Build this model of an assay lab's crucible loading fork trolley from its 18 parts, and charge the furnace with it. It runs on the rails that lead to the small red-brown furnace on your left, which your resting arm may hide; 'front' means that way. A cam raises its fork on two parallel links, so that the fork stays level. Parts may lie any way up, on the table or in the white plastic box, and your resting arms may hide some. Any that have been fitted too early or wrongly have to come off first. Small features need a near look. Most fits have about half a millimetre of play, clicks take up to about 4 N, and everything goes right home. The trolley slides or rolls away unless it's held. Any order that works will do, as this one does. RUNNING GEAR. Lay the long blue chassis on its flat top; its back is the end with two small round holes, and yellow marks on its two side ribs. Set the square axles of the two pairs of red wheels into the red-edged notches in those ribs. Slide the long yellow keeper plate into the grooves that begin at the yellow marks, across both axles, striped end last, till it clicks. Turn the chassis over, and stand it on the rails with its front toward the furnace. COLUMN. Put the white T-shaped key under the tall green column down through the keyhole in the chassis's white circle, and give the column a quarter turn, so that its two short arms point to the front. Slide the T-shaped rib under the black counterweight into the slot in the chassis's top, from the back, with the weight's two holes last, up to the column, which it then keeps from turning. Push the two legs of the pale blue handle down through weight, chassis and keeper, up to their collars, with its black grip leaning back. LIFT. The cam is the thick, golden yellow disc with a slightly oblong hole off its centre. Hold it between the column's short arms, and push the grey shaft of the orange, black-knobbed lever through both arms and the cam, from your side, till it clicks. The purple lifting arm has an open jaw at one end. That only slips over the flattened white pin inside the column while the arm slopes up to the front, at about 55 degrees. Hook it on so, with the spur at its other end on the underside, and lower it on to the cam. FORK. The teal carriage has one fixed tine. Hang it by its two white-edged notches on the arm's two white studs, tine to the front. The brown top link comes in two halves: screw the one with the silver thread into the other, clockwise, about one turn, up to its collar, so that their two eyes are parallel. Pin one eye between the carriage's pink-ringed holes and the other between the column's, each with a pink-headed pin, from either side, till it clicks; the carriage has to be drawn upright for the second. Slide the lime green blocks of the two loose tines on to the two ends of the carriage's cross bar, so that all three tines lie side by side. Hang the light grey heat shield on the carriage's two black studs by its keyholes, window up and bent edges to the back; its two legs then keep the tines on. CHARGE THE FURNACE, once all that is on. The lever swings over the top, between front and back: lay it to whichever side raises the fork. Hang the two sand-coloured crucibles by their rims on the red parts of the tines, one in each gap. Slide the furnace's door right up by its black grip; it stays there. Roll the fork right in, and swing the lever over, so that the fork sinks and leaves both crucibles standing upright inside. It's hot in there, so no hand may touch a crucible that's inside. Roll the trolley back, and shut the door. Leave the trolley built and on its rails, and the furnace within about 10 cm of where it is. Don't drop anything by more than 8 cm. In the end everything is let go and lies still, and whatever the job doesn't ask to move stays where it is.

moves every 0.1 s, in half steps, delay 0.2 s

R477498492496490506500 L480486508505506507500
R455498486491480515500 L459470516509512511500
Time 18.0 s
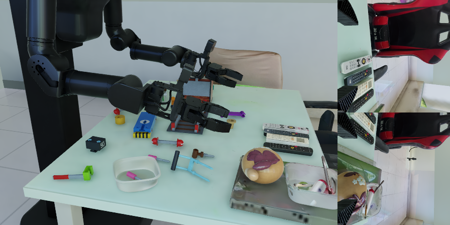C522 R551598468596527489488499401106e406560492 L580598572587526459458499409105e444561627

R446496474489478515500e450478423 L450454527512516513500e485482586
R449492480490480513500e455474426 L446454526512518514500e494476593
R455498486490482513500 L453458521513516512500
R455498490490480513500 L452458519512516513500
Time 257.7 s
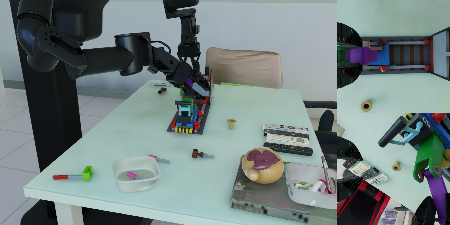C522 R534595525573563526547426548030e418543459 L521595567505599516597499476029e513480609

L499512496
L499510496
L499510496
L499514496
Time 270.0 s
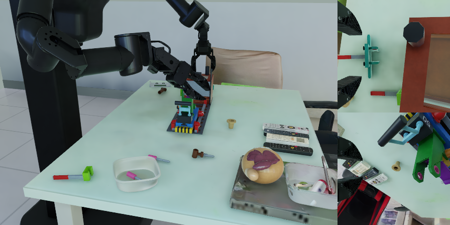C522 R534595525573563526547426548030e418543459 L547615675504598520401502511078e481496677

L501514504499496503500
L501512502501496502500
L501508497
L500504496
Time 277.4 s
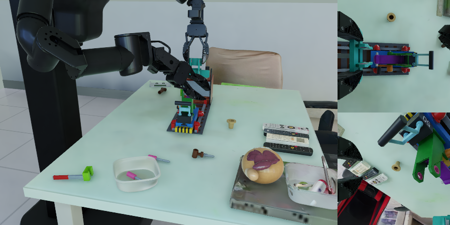C522 R534595525573563526547426548030e418543459 L527584584495595470402501522056e490495670

L494524490e500522496
L495526487496500501490
L495526487
L496522491
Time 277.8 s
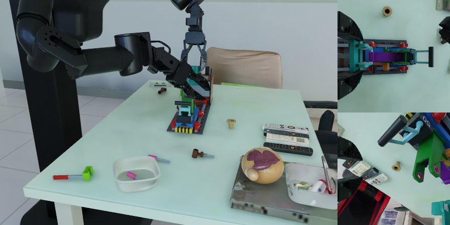C522 R534595525573563526547426548030e418543459 L525589582493595469403501523056e491499668

L496514491
L498514494
L501514497
L499516498
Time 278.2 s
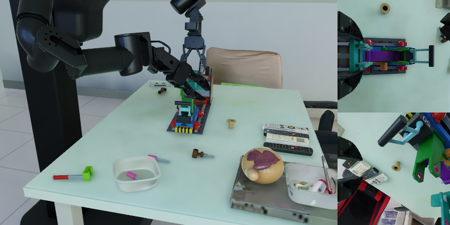C522 R534595525573563526547426548030e418543459 L525593580493595468403500523056e492501667

L499516498
L499514496
L499508498
L499504498
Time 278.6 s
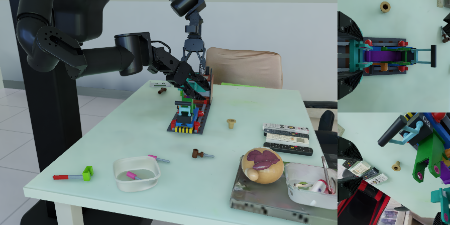C522 R534595525573563526547426548030e418543459 L525596580493595468403500523056e492502666

hold
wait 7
L500498500501502497490
L500504500
L497510499
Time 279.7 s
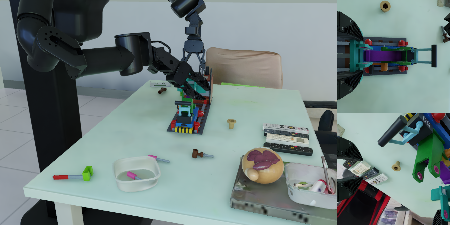C522 R534595525573563526547426548030e418543459 L525597580493595469403501523056e492503666

L498510501
L499512503
L500514500
L500510500
